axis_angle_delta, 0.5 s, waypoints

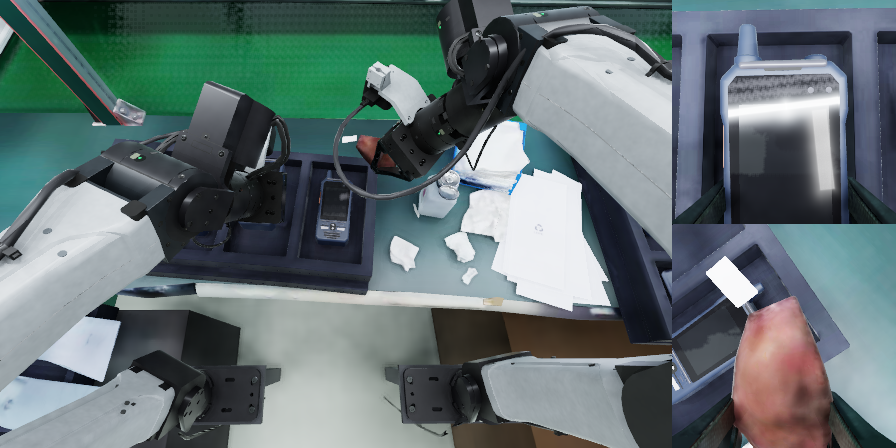R 324 -81 156, 21 45 -87, 78 -61 -13, 42. L 280 109 121, 49 -5 -87, -9 -100 0, 54. Camera 47 -3 546, 40 -1 -92, 0 -100 1

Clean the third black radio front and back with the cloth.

right position: -0.4 -0.1 0.0; rotation: -0.36 -0.81 -0.46 0.7; gripper: 0.0
left position: -0.2 0.3 -0.6; rotation: 0.67 0.68 0.29 1.3; gripper: 1.3
